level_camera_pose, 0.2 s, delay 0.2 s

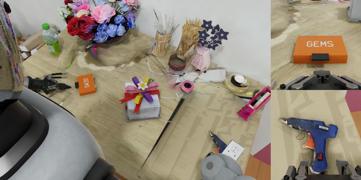R 315 798 243, 35 87 35, 72 -2 -69, 46. L -328 828 624, 85 47 25, 28 0 -96, 0. Camera 848, 0 81 59, 100 0 0
R579699311535587535572498431046 L418707406585547525528500404000

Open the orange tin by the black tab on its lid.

R577694310535587535572499430047 L421708407585547524528500404000
